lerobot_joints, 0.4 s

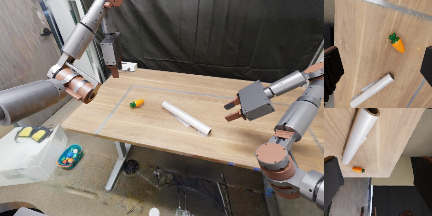R joints -32 114 143 -85 -13 126 77, 665 -130 177, 0 67 -74, -100 1 0, 64. L joints -166 -80 111 -62 -33 131 -137, 726 374 265, 0 0 -100, 97 26 0, 72. Torso joints 504. Base. Head 14 40. Camera 146 20 592, 74 18 -65, 24 -97 0
{"right_j1.pos": -32.1, "right_j2.pos": 114.1, "right_j3.pos": 143.4, "right_j4.pos": -85.3, "right_j5.pos": -12.9, "right_j6.pos": 125.6, "right_j7.pos": 76.7, "right_grip.pos": 89, "left_j1.pos": -165.8, "left_j2.pos": -80.4, "left_j3.pos": 111.1, "left_j4.pos": -61.8, "left_j5.pos": -33.2, "left_j6.pos": 131.1, "left_j7.pos": -136.9, "left_grip.pos": 100, "t1.pos": 503.7, "forward.pos": 0.0, "left.pos": 0.0, "turn_left.pos": 0.0, "pan.pos": 14.2, "tilt.pos": 39.9}

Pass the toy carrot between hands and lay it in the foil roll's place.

{"right_j1.pos": -32.1, "right_j2.pos": 114.1, "right_j3.pos": 143.4, "right_j4.pos": -85.3, "right_j5.pos": -12.9, "right_j6.pos": 125.6, "right_j7.pos": 76.7, "right_grip.pos": 87, "left_j1.pos": -165.8, "left_j2.pos": -80.4, "left_j3.pos": 111.1, "left_j4.pos": -61.8, "left_j5.pos": -33.2, "left_j6.pos": 131.1, "left_j7.pos": -136.9, "left_grip.pos": 100, "t1.pos": 503.7, "forward.pos": 18.3, "left.pos": -7.4, "turn_left.pos": 0.0, "pan.pos": 14.2, "tilt.pos": 39.9}
